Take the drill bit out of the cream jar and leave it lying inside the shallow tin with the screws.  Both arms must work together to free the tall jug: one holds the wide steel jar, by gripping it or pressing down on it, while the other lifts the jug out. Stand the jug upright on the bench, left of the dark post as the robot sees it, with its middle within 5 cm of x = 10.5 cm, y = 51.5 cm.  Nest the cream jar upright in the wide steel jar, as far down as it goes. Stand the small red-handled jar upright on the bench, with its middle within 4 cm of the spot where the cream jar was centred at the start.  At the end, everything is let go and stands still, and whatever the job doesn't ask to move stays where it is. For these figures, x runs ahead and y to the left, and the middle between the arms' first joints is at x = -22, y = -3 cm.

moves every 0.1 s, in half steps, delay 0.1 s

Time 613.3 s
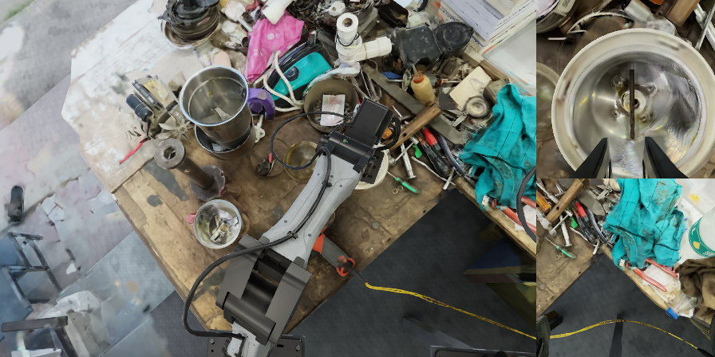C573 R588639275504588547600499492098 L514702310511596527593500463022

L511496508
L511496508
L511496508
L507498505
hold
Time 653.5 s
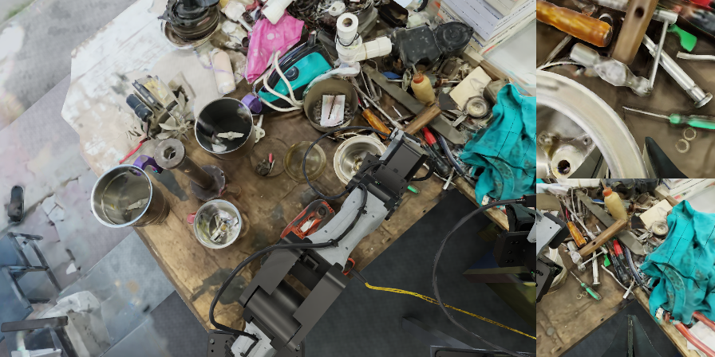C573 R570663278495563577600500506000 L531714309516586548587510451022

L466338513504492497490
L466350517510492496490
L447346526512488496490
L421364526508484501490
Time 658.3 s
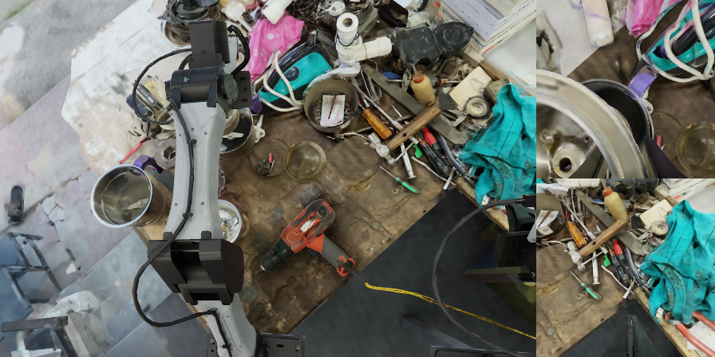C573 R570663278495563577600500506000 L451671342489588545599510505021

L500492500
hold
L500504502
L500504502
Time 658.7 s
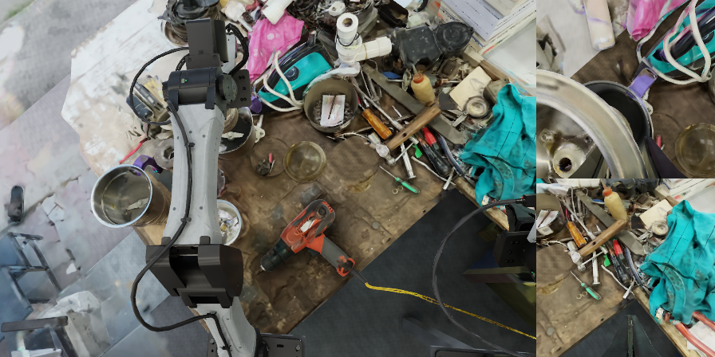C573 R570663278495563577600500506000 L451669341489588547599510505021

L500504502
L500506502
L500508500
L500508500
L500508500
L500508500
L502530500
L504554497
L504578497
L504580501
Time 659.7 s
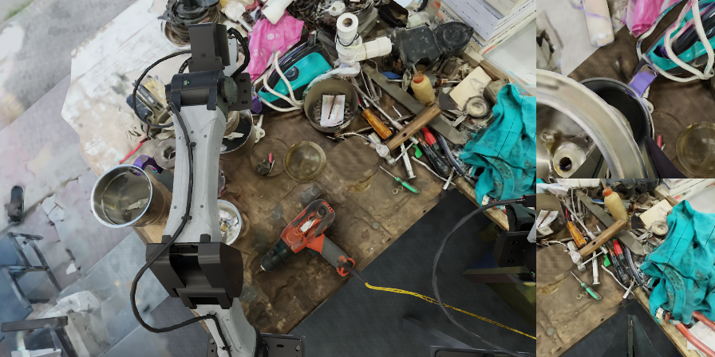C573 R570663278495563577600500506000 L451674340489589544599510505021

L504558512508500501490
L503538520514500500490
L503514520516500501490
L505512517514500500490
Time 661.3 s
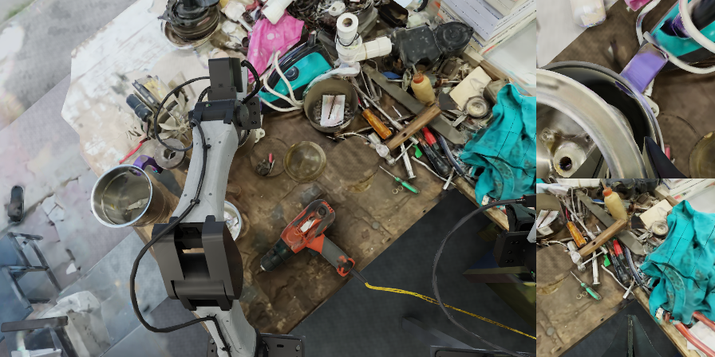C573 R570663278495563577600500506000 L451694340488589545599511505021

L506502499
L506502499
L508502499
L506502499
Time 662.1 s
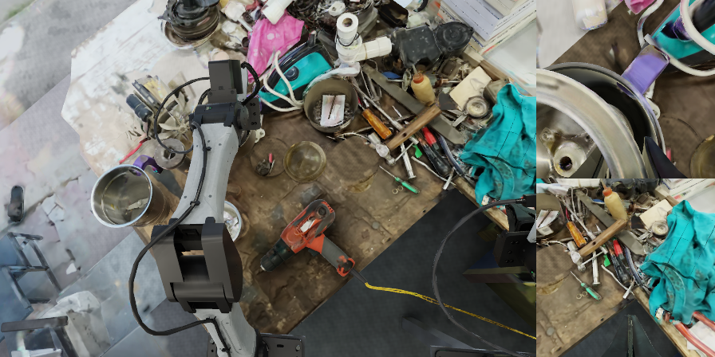C573 R570663278495563577600500506000 L450694340487588546599511505021

L504502499
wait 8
L502502500500502498522
L502502500500500498522
L502502500500500498519
L501504496
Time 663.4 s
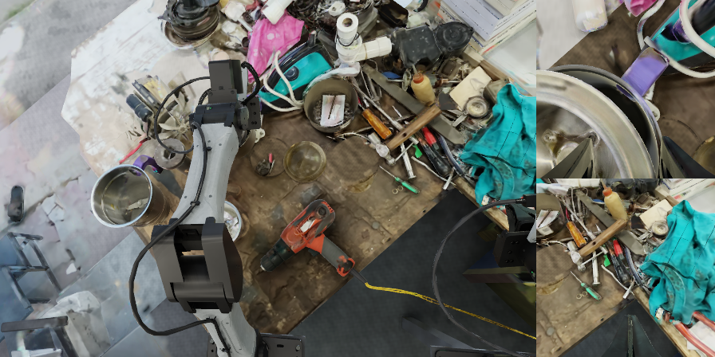C573 R570663278495563577600500506000 L451694341487587547599511505042

L501504496
L501504496
L503472483
L506442471
L507436442
L508442420496498499500
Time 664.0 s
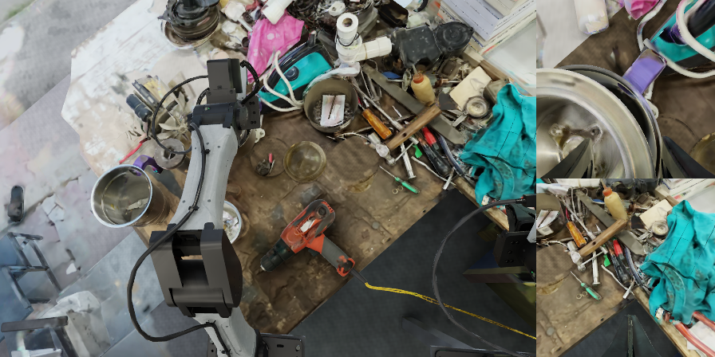C573 R570663278495563577600500506000 L451687339488586549599511506042

L505466404494496499500
L502496423490494500500
L502518425488494500500
L500530419488492500500
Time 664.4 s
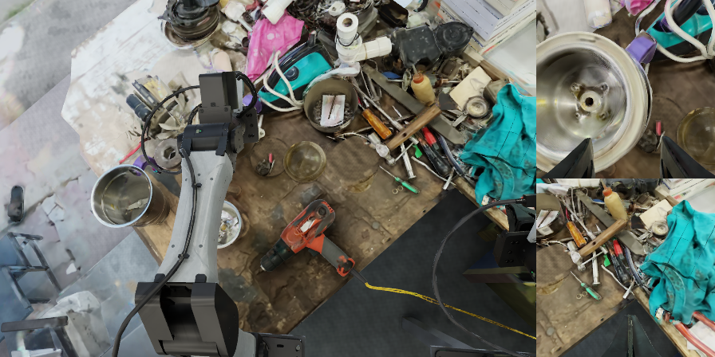C573 R570663278495563577600500506000 L452679328488585551599510507042

L499532403490492500500
L495514430496492501500
L495508440502492502500
L493514440503492504500
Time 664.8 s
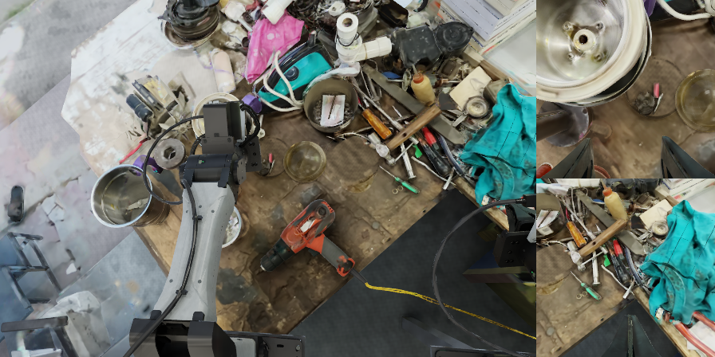C573 R570663278495563577600500506000 L453683314488588547599508509042

L492528422501492504500
L493522440501492504500
L491522445501492504500
L491528445501492504500
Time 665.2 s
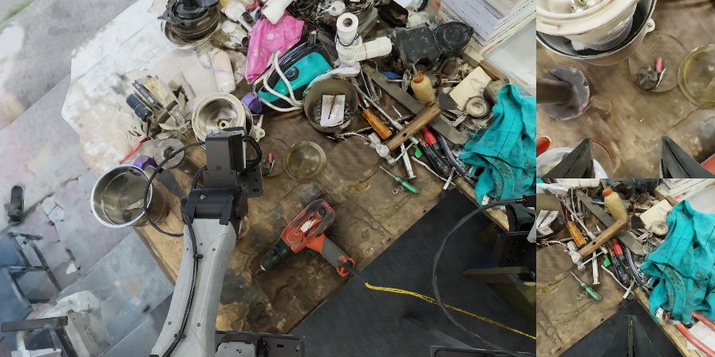C573 R570663278495563577600500506000 L453685301487587548599508512042

L489540427498494502500
L489532443498494502500
L488532449
L489534457
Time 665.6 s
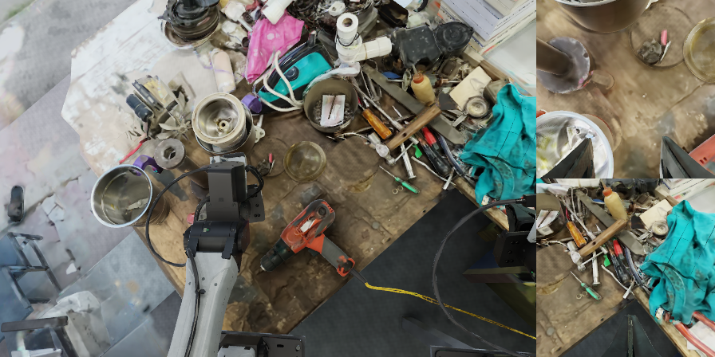C573 R570663278495563577600500506000 L453689291487587547599508513042

L488540449
L487534457
L487526470
L488522476
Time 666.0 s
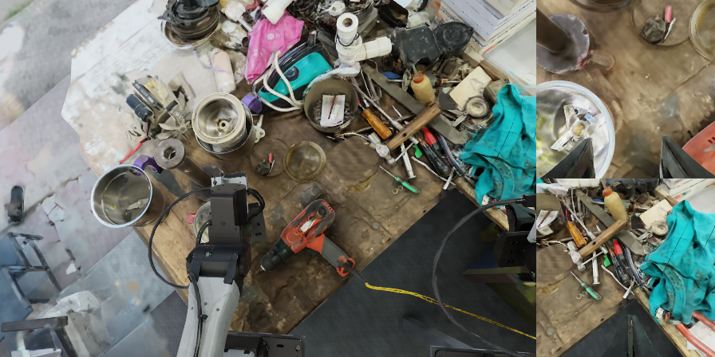C573 R570663278495563577600500506000 L453694283487587547599508513042

L489522479
L489520481
L489518483
L489518483
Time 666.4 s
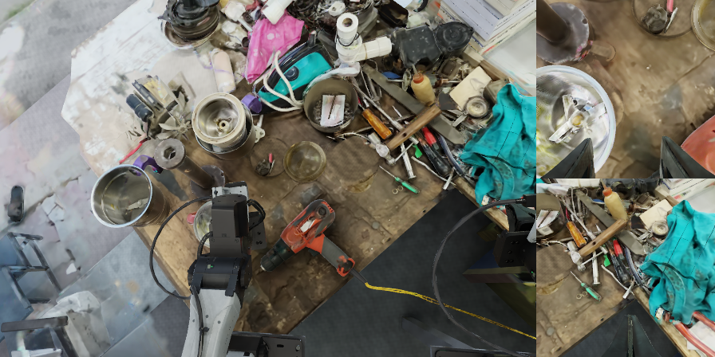C573 R570663278495563577600500506000 L453696279487587548599508513042

L489518483
L489520483
L488516488
L489512494
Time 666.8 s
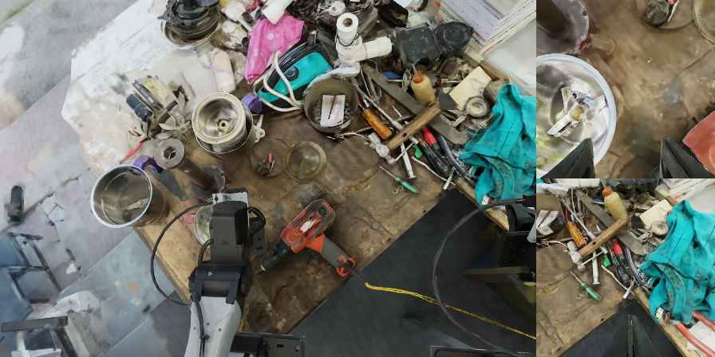C573 R570663278495563577600500506000 L452698277487587548599508513042

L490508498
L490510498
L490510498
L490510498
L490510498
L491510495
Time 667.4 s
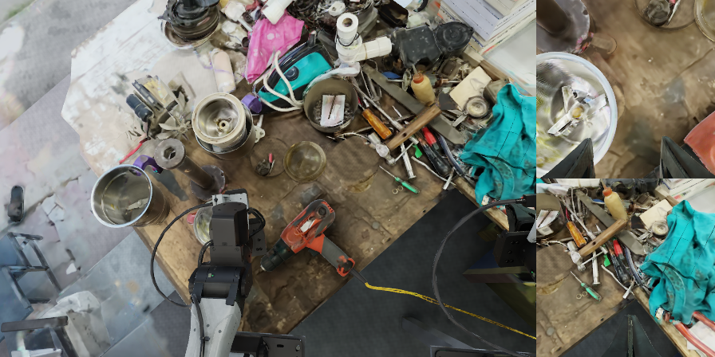C573 R570663278495563577600500506000 L452698277486586549599508514042

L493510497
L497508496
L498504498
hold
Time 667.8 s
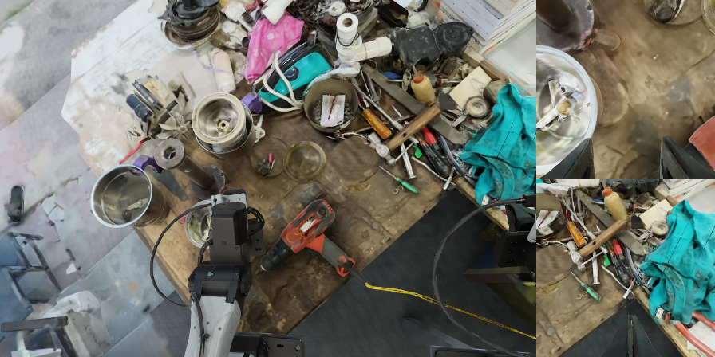C573 R570663278495563577600500506000 L451699276485587547599509515042

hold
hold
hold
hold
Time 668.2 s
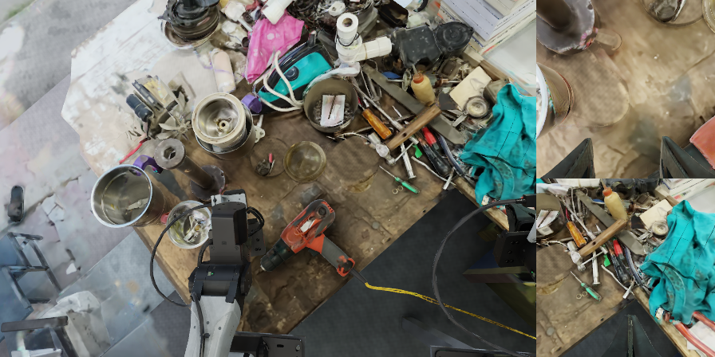C573 R570663278495563577600500506000 L451699276485587547598509515042

hold
L479504497500508500500
L458506492500516500500
L440512489502526500500
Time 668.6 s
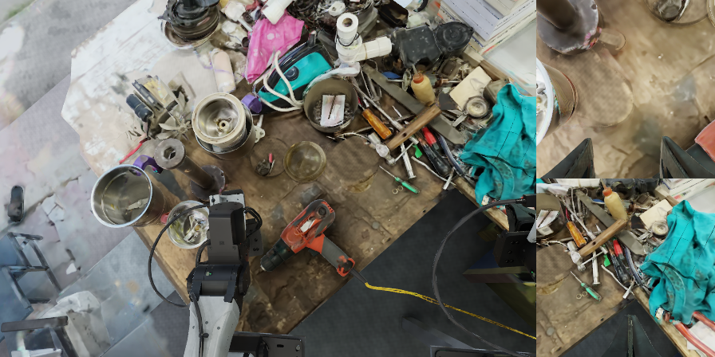C573 R570663278495563577600500506000 L448699276483587546598511515042

L440510491504540497500
L451504497505546495500
L466512513507546495500
L478530528507546495500
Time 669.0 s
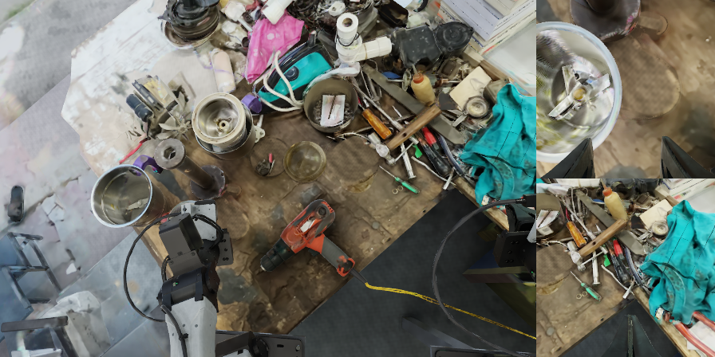C573 R570663278495563577600500506000 L434703272486588544599511509042

L495542543509538495500
L504546554514528496500
L514536552514520498500
L514528548514512498500
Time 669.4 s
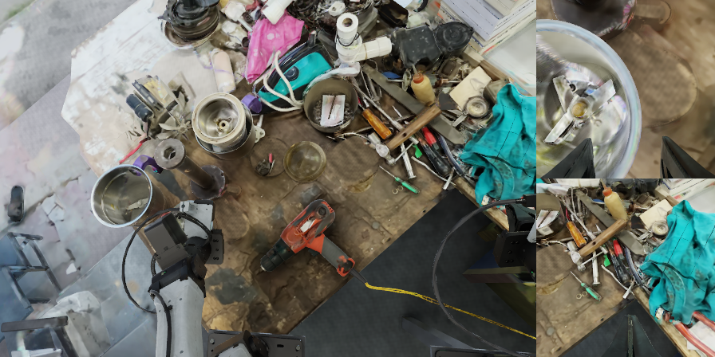C573 R570663278495563577600500506000 L430712274493590544599509496042

L513516547514510498500
L514518538512508496500
L514512528509506495500
L517504520509506495500
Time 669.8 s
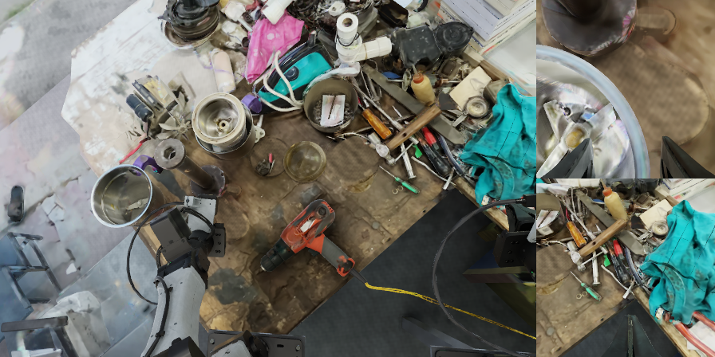C573 R570663278495563577600500506000 L429716279493588546599511493042

L519498515507506495500
L520496513507506493500
L520498511505506493500
L520498509505506493500
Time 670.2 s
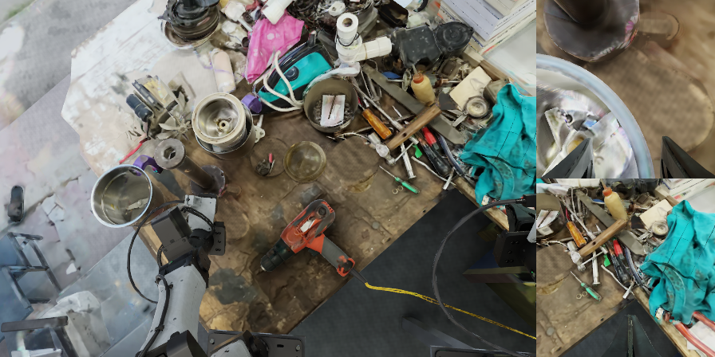C573 R570663278495563577600500506000 L429716280493588548599512493042

L519498507503504493460
L513500504501502494460
L508500501501500496480
L508502499499500496491
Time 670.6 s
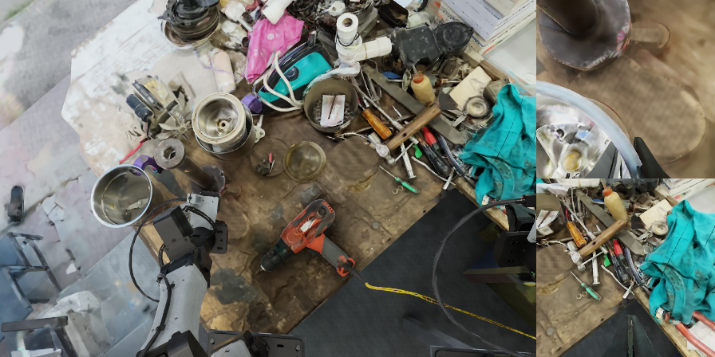C573 R570663278495563577600500506000 L430716281495587550599511491010

L508502499499500496491
L506502499499500496491
L517480495
L529458491
L547424491
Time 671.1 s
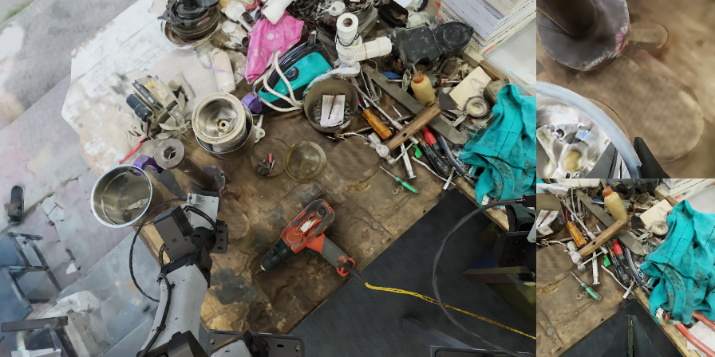C573 R570663278495563577600500506000 L433716280498588548599508490010

L548390497
L545368513507496507491
L541356528508492511491
L537364533508488513491
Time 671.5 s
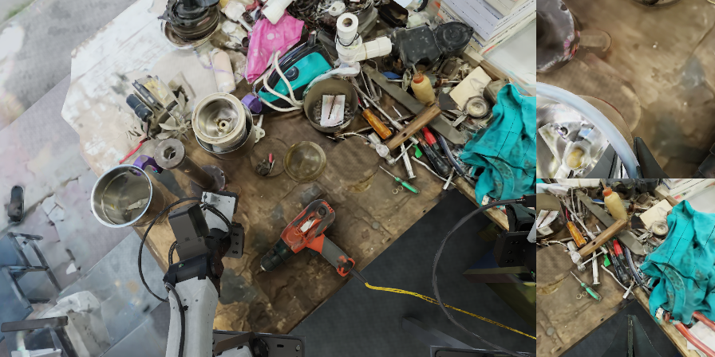C573 R570663278495563577600500506000 L447702280505588547599503485010

L535376527506486513491
L509412517504484514491
L481438511506482515491
L465454509509482517491
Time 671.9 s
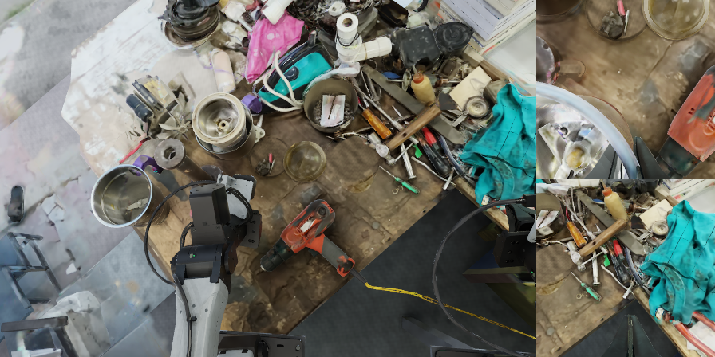C573 R570663278495563577600500506000 L456692282507589545599501484010

L461456512511486519491
L465452520515488518491
L467450523517490518491
L469452525519492515491
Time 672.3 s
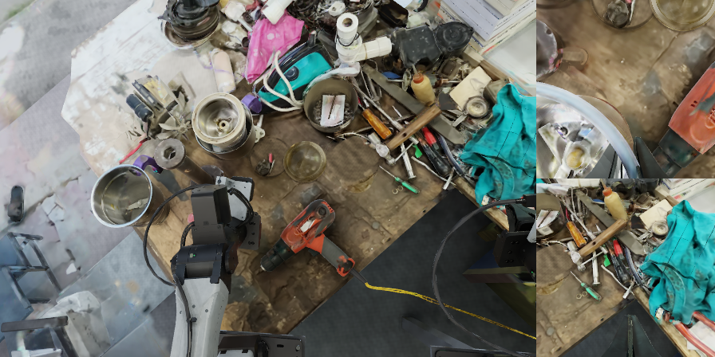C573 R570663278495563577600500506000 L454691281502590544599503488010

L477464520514494512491
L484482513507498509491
L491494507
L497498505
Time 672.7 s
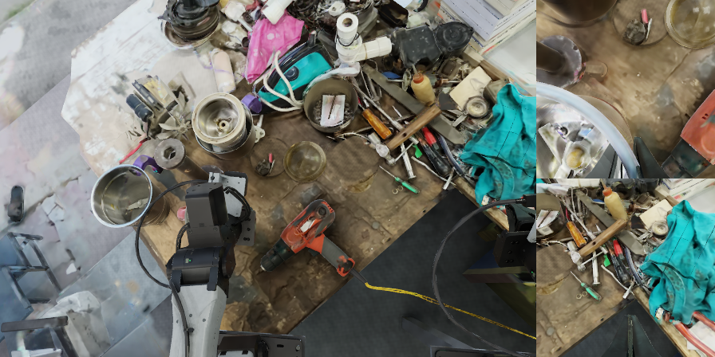C573 R570663278495563577600500506000 L452687283497587548599508491010

L499500506
L501500506
L501500506
L501498506
L501500506
L501500506
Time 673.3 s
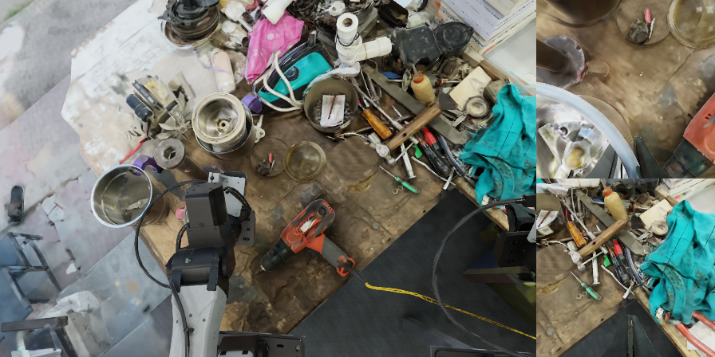C573 R570663278495563577600500506000 L452687283496587549599509491010

hold
hold
hold
hold
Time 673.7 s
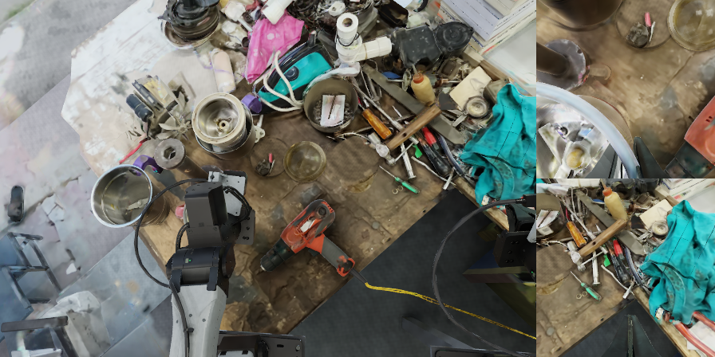C573 R570663278495563577600500506000 L452686283496587549599510490010

hold
hold
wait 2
L530500508500502498491
L557500517500506498491
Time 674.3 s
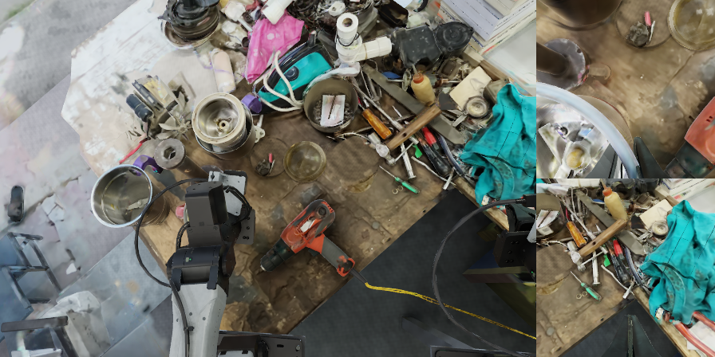C573 R570663278495563577600500506000 L452687283496587549599510490010

L560498519
L565496524502502498491
L563496525502496500491
L573498527502498500491
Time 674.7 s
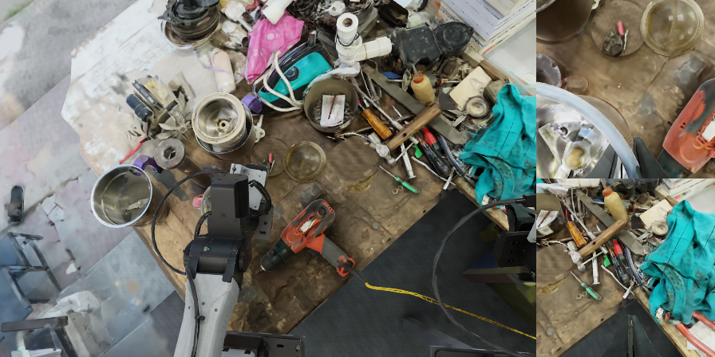C573 R570663278495563577600500506000 L462687287501587549598509482010

L558498521
L554496522502494500491
L556496524502494502491
L571498527500498502491
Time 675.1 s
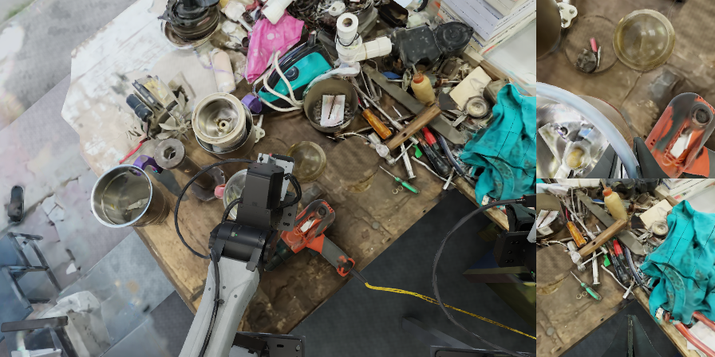C573 R570663278495563577600500506000 L474687291504587549597508478009

L556500520
L552500520500494502491
L556500520501494504491
L568500524501498504491
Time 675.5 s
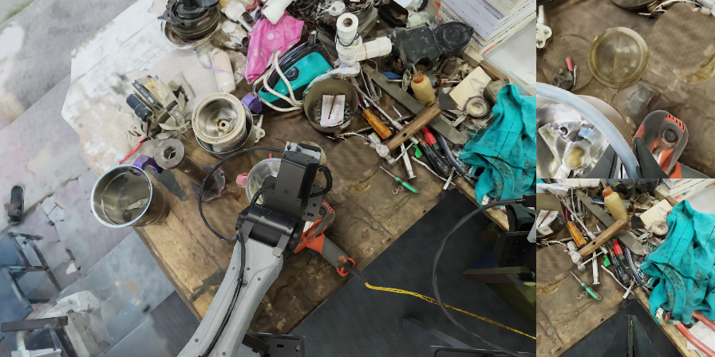C573 R570663278495563577600500506000 L486686295506587549596508474009

L555502516
L551502516500496502491
L553502518499496504491
L568502524499498504491
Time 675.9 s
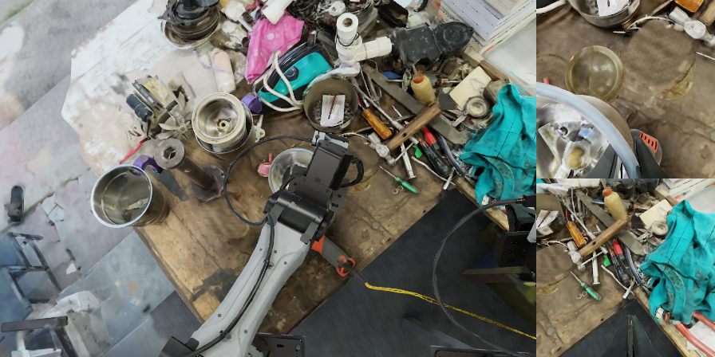C573 R570663278495563577600500506000 L497686299508587549595508471009

L553504514
L550508508497498507491
L548510509495498507491
L563510515495500509491
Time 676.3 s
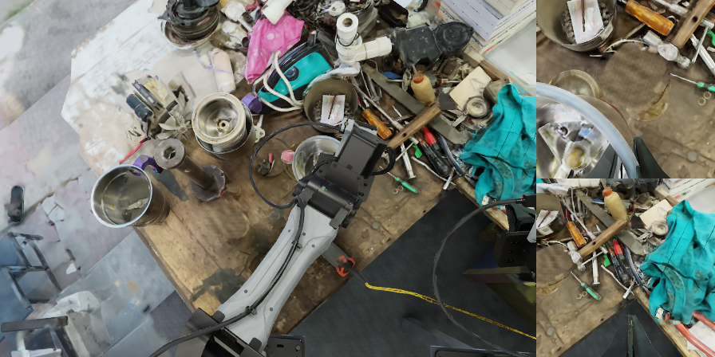C573 R570663278495563577600500506000 L509685304511586550594507467009

L547512505495500509491
L545522501493500509491
L543532501493498509491
L556538510494500511491
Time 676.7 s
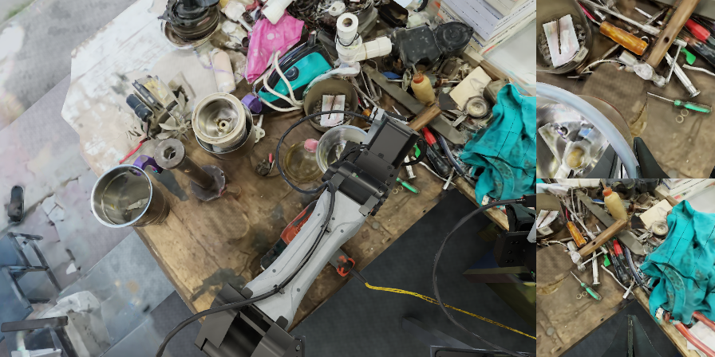C573 R570663278495563577600500506000 L521685308514585551593507463009

L541534504493498509491
L524552496493496509491
L505570491495494509491
L501592496495494509491
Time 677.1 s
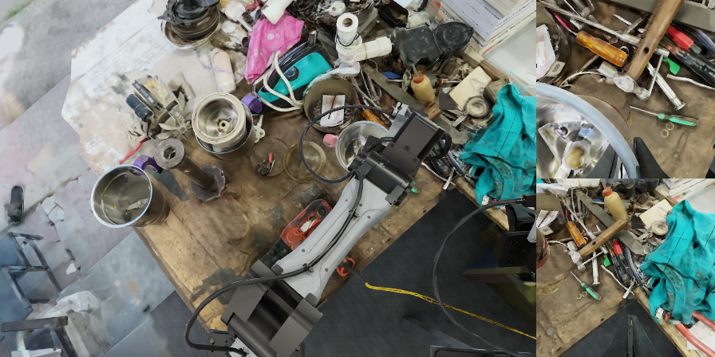C573 R570663278495563577600500506000 L530691311515586549591507460009

L499604492497494509491
L494610487497494509491
L487598484497494507491
L488582488499494506491
